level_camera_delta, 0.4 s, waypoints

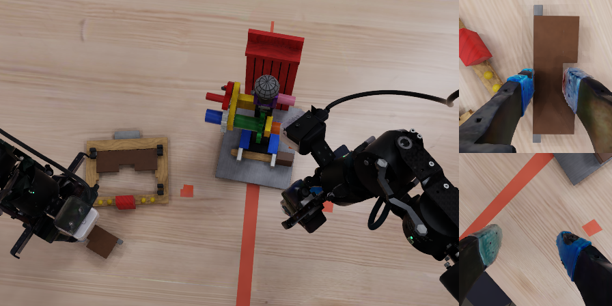R 96 793 214, -38 92 5, 72 27 64, 44. L -210 877 191, 44 87 -23, -50 2 -87, 23. Camera 909, 0 94 33, 100 0 0

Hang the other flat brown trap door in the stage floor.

R516461549525504516501 L611468489521487491477
